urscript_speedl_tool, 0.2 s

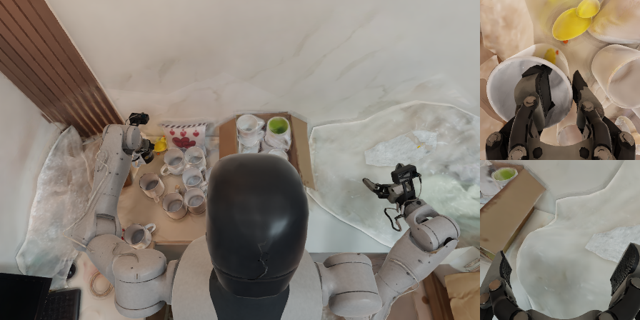R 453 937 398, -37 27 89, 92 0 39, 121. L -386 1101 574, 3 95 32, 100 0 -10, 20. Camera 1221, -1 90 43, 100 1 0

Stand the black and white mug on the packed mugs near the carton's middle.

speedl(in_tool([0.000, 0.000, 0.000, 0.00, 0.00, 0.00]), a=5) # right
rq_move(0) # right
speedl(in_tool([0.091, 0.040, -0.267, -0.01, -0.02, 0.03]), a=5) # left
rq_move(255) # left
